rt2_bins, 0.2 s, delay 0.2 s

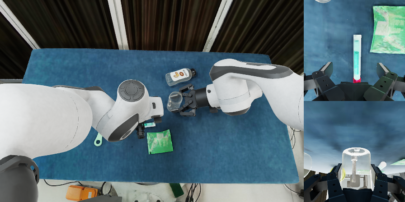R 499 -82 39, -6 82 -57, -100 -8 0, 52. L 403 54 42, 1 -2 -100, -98 -21 0, 85. Camera 181 -6 873, 36 2 -93, 8 -100 1

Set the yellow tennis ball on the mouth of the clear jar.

0 128 128 128 128 128 128 219 148 139 131 117 125 127 1
